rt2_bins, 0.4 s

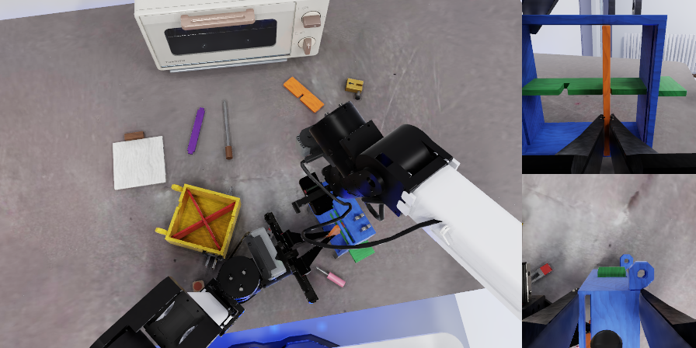R 342 -131 145, 25 8 -97, 33 -94 1, 46. L 271 -124 69, 33 -94 0, -94 -33 0, 5. Camera 153 10 764, 34 -4 -94, -14 -99 0

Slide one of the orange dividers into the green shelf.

0 128 128 128 128 128 128 159 130 122 128 128 128 128 255
